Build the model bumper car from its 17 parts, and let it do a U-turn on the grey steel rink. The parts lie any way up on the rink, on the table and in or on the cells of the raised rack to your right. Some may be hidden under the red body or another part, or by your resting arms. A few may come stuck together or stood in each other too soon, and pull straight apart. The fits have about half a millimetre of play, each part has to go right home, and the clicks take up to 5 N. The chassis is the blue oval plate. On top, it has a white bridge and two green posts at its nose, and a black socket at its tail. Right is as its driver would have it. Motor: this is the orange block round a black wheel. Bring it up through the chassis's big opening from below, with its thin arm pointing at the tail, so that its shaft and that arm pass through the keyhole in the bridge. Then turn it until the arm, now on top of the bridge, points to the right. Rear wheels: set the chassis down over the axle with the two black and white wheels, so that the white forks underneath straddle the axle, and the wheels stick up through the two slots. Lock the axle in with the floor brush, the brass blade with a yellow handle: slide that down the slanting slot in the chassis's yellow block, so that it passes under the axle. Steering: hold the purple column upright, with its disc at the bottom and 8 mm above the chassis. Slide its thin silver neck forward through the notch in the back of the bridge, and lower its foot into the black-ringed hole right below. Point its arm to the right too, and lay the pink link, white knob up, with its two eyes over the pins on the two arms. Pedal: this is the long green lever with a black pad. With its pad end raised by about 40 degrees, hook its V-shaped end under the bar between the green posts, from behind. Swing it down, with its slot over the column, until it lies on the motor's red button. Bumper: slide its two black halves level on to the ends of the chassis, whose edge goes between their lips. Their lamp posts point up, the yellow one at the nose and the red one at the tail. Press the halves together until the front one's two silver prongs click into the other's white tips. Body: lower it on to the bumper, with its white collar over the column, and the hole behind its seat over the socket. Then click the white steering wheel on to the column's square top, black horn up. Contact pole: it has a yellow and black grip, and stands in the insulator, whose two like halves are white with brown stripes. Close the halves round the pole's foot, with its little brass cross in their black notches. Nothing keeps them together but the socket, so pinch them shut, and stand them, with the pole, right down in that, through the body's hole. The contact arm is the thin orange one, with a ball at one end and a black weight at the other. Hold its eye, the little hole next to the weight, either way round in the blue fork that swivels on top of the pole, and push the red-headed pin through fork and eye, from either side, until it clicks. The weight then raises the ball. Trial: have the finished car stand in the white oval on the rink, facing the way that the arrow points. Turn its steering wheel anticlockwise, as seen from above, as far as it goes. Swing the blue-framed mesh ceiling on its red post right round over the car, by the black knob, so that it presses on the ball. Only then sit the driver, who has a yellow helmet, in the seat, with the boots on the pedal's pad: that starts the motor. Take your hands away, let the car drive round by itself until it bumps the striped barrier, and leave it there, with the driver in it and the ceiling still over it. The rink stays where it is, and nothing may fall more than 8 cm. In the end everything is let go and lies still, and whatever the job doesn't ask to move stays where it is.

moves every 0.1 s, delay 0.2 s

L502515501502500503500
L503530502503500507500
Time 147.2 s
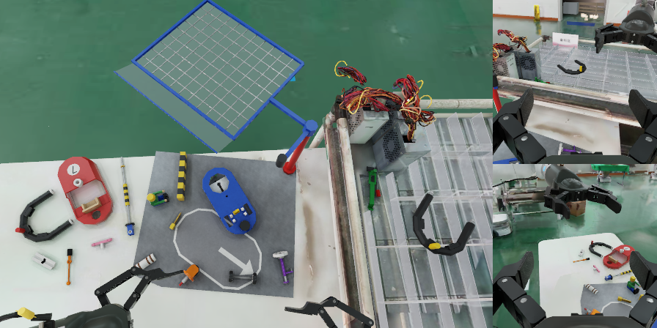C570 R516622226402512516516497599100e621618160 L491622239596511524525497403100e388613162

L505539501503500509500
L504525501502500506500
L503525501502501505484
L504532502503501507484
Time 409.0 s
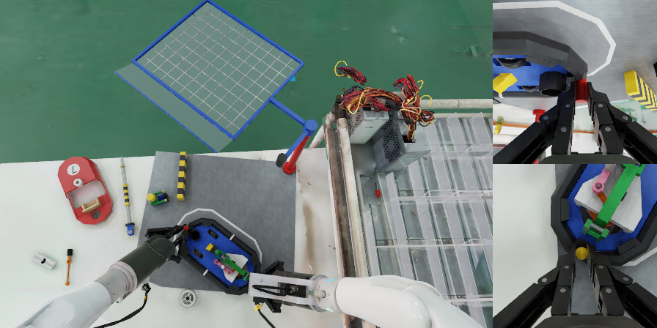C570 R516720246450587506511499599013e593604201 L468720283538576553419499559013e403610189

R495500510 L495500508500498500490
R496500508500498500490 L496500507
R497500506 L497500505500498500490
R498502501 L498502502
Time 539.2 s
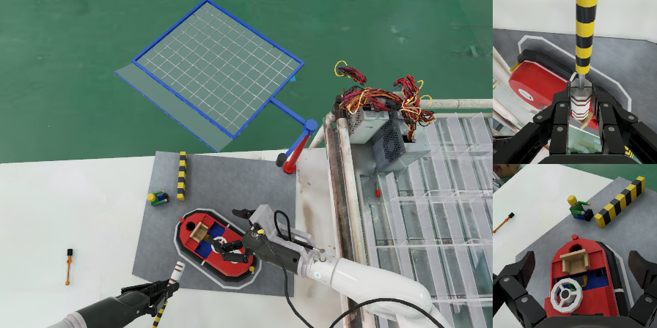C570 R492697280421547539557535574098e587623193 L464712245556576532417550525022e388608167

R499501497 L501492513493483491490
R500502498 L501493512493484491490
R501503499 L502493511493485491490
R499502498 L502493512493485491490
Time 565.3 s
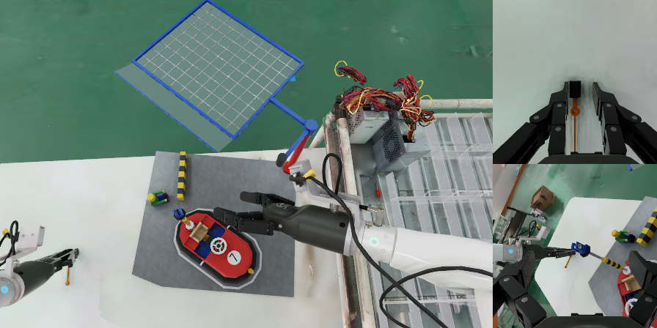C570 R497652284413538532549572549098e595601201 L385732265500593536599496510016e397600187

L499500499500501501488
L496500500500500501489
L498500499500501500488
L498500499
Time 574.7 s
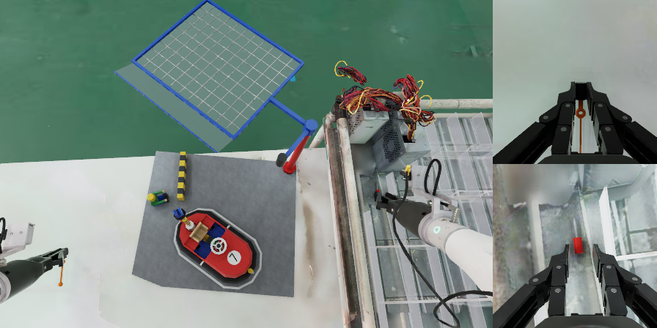C570 R603702301504587550599501489026e603588198 L385724265500594535599496510013e394593186

R496502504
R496501503501500501475
R496501501500500501475
R497501500500500501485
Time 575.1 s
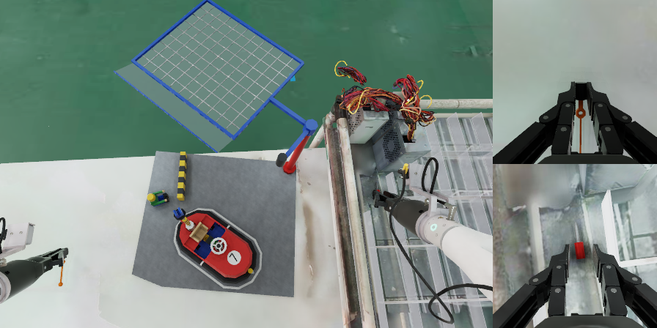C570 R603703302504586550599502489016e602590199 L385724265500594535599496510013e394593186

R498501500500500501492
R497501500500500500493
R498501500500500500493
R498496499
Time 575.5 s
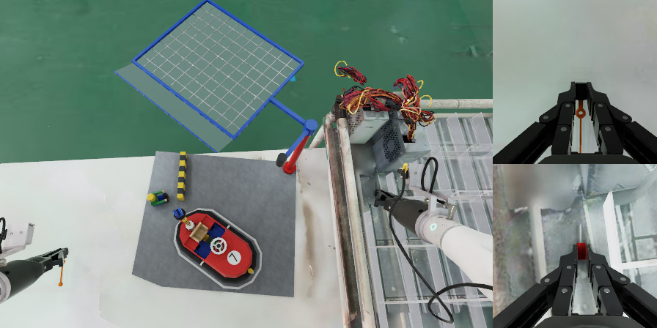C570 R603703302504586550599502489009e602590199 L385724265500594535599496510013e394593186

R498490499
R500479500
R502471501
R501468501
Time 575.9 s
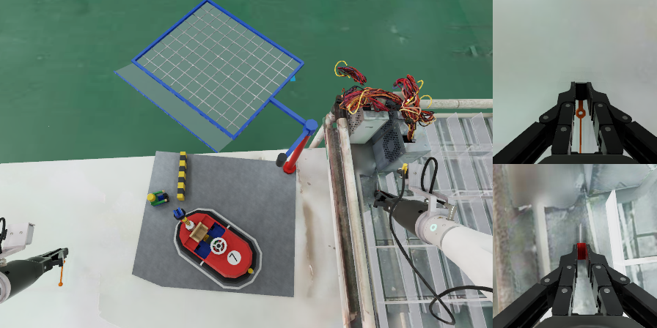C570 R602699302503587550599502490009e603587199 L385724265500594535599496510013e394593186

R502468500
R501480501
R501492501
hold
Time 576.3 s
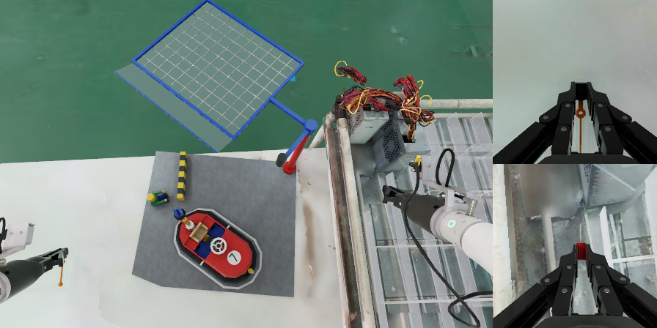C570 R603688302503586550599502490009e605581198 L385724265500594535599496510013e394593186

hold
hold
R498494494500494500493 L512491504504498496490
R496489488501488499493 L524482507508496491490
R497489490501490500493 L519483506507496492490
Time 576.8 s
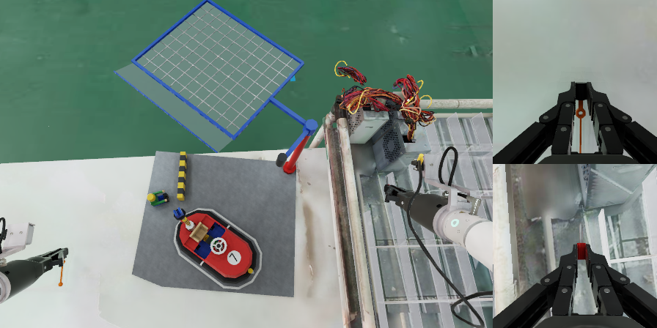C570 R602688301502587550600501494009e607580196 L387723265502593537599493512013e392592184

R493489491502489500493 L519482506507495491490
R488487490502487500493 L527479509509495489490
R491489492502489500493 L521483507507495490490
R487488493503489500493 L520484505506495490490
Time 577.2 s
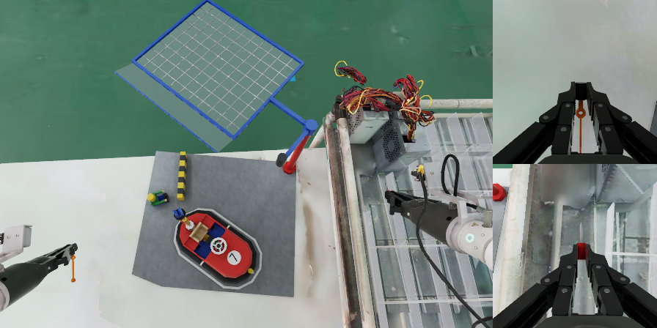C570 R599684295494586551599499513009e613579191 L397715268512587548596478516013e387590177

R482488490503486499493 L526480508508495488490
R485488494503489500493 L522484506506496490490
R483489495503490500493 L520484505505495490490
R478489492503487499493 L526480508507495488490
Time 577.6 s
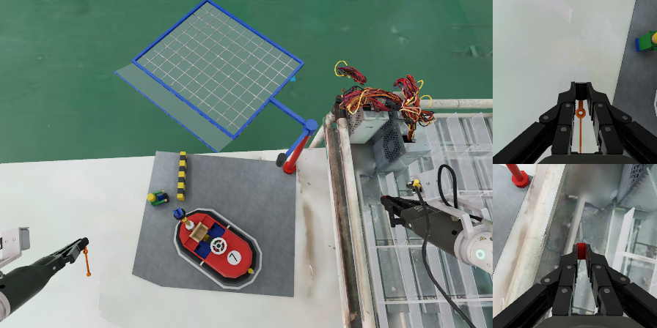C570 R594680292487584552595497530009e618578186 L406708270521580556591463519012e383590169

R480490494503489500493 L522484506506496489490
R479489494504490500493 L520484505505496489490
R474489492505487499493 L525480507506496487490
R477489495504489499493 L523484505505497488490
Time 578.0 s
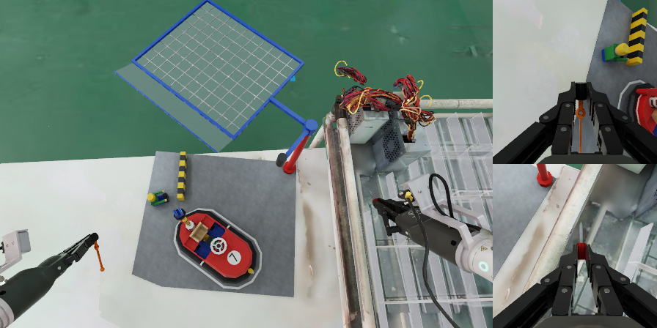C570 R586677288479583552589494545009e620578183 L415701273530571564583448520012e382594163

R476489497504490500493 L522485505504496488490
R469488494505487499493 L526481507505496486490
R473490495505490500493 L524483506504498488490
R473491496505490500493 L525485504504498487490
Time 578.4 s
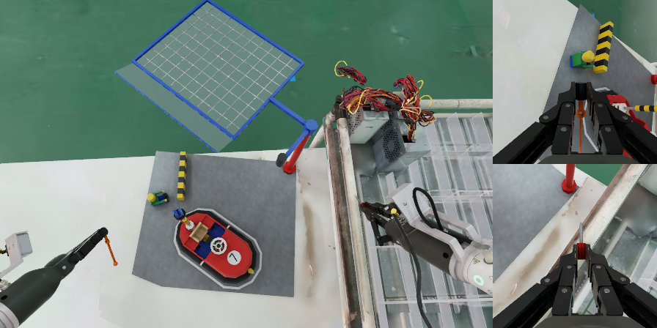C570 R575673286472580553579488560009e622578180 L425693276538560571572433518012e381599157

R470490496506487499493 L527481507505498486490
R471491496505489499493 L525485505503498487490
R471491496505490500493 L524484506504498488490
R467491496506488499493 L525482507505498486490
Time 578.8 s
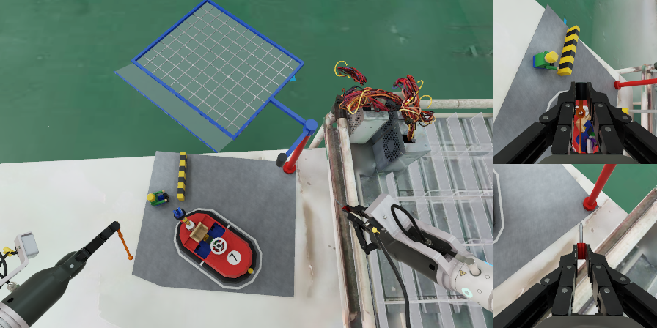C570 R564670283464577553568483571009e622579179 L435686278546549575559421516012e383606154

R469492496505490500493 L525485505503499487490
R468492497505489500493e497509504 L524484506503499487490
R465492497506487499493e496511505 L526479508504499486490
R468494496505489500493 L524483506504500487490
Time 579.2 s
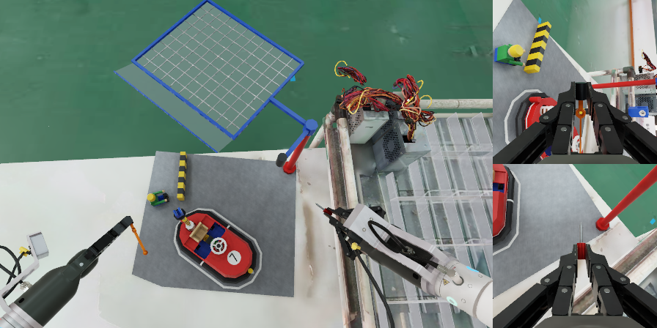C570 R552667282457574552556476580009e622581180 L443679281551536578544411512012e386614153

R468495496505489500493 L525482506504501487490
R464494497506488500493 L527481507504500485490
R467493498505490501492 L525482506503500487490
R467494499506489501492 L525483506503501487490
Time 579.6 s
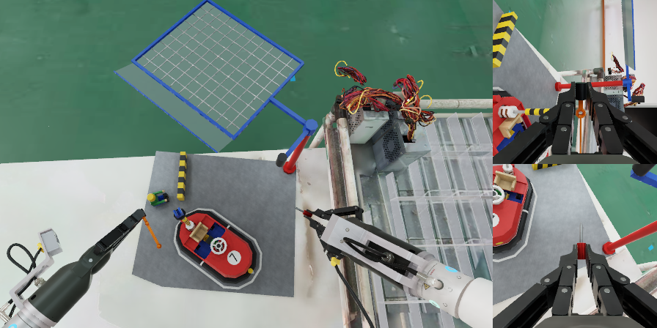C570 R539665280450570550540468586009e620584182 L454671283557521579526404507012e391621154

R464494500508488500492 L525479508504501485490
R468495499506491501492 L524481507503501487490
R468494499507490500492 L521484506503502489490
R465495501509489500492 L519485506503502489490
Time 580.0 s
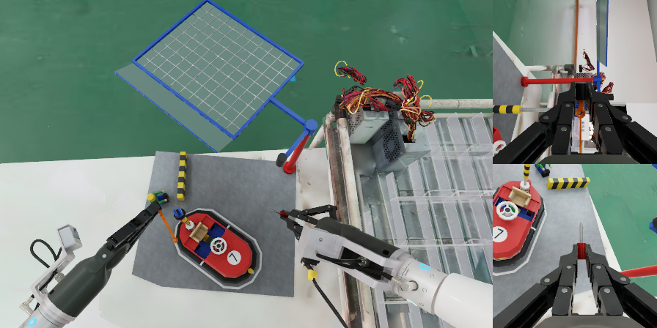C570 R527664280442566548527460588009e617587186 L464665285561508579509400503012e398629157

R470495501508491501492 L517488505502501491490
R470497501508492500492 L510499502501501495490
R466496503511490500492 L502508502
R471496501509492500492 L501508501
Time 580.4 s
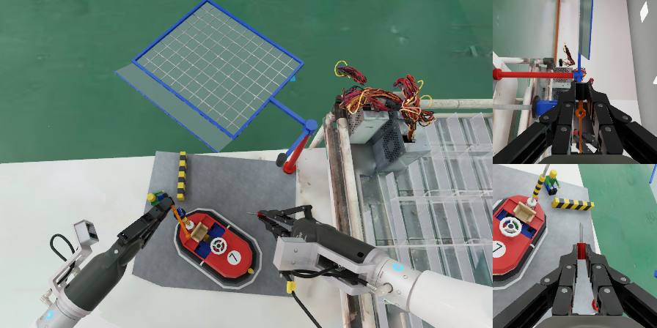C570 R516663280437562547514450585009e614591188 L469661287563499578498400501012e403633161

R473499502508493500492 L504502499
R467498505513489499492 L502499499
R464500504513488500492
R467500505513489501492
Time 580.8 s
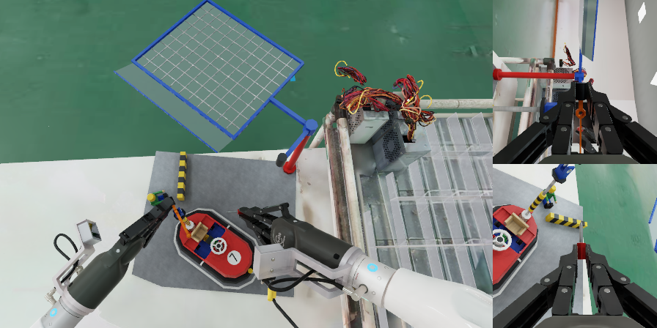C570 R503663281431556547500436576009e610596191 L469663287563499578497400501012e406634163

R470501507513489501492
R472503508513489501492
R476505509513489501492
R481506508511490501492
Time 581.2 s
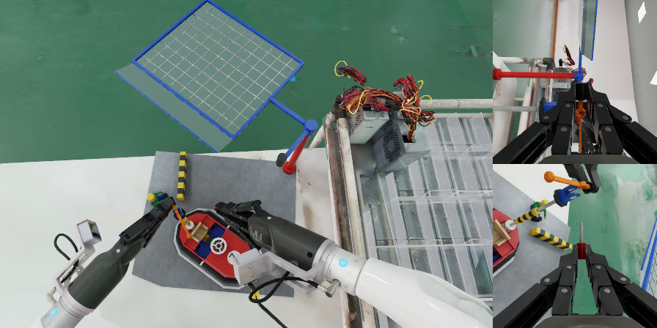C570 R492664285424547545486421559009e603606193 L469663287563499578497400501012e406634163

R487503505506494502492
R490501504505495502492
R492503505506495501492
R493504505505496502492
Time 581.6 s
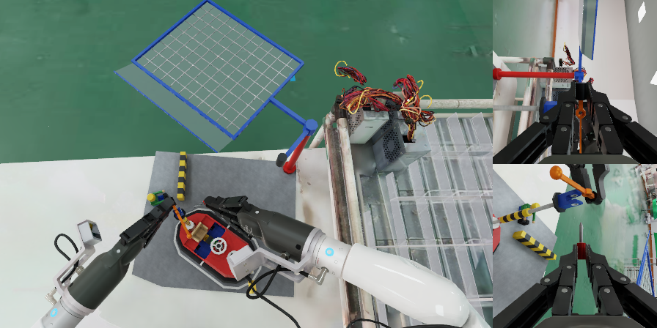C570 R488666288419541542479413545009e594614195 L469663287563499578497400501012e406634162

R492502504505496502492
R495500502
R493498499
R492499498
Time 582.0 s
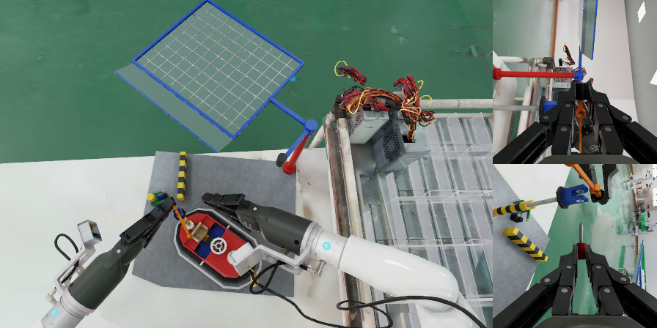C570 R486668290417538541478410538009e589617197 L469663287563499578497400500012e406634162

R491500498501500501492
R494501498
R497501499
hold
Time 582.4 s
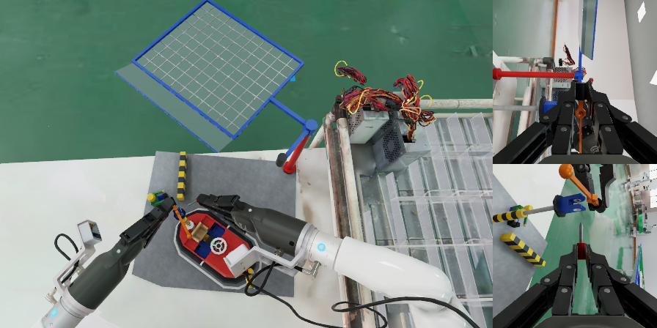C570 R484668289417537541479410538009e588618197 L469663287563499578497400500012e406634162

hold
hold
R498501500500500499492 L499502502
R497503498 L498504504
R498502498 L499503503
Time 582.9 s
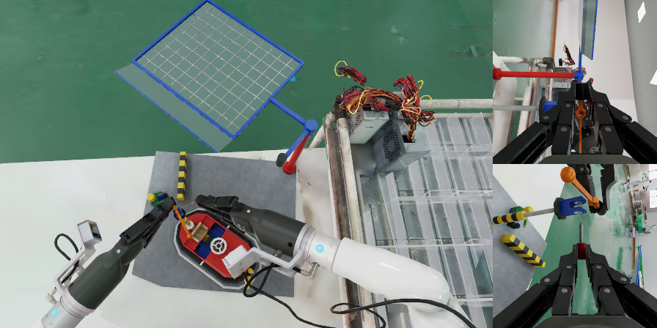C570 R483668289417537541479410538009e588618197 L469664287563499578497400501012e406634163

hold
hold
hold
hold
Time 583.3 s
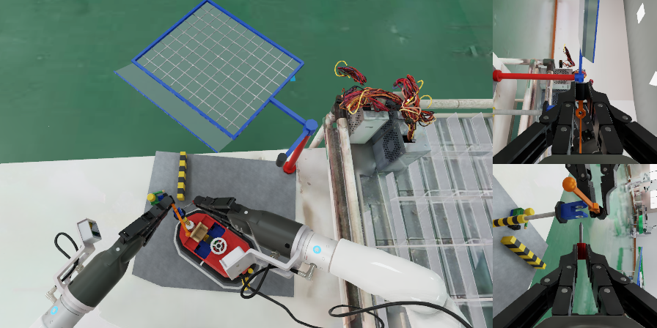C570 R482669288417538541478410538009e588618196 L469664288563499578497400500012e407635164

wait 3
L500502500
L501503500500499500490
L501504500
L500504500
L498504501
L499503501
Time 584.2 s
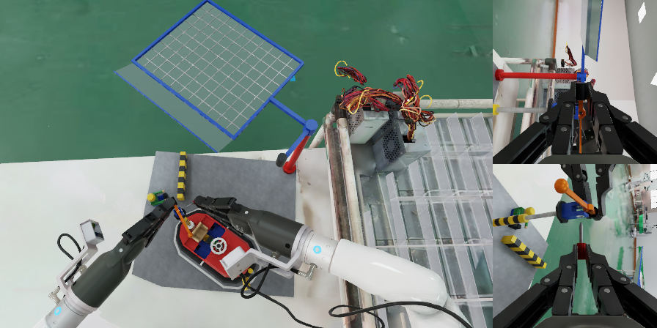C570 R482669288417538541478410538009e588618196 L469666288562499578498400501012e408635164

hold
hold
hold
hold
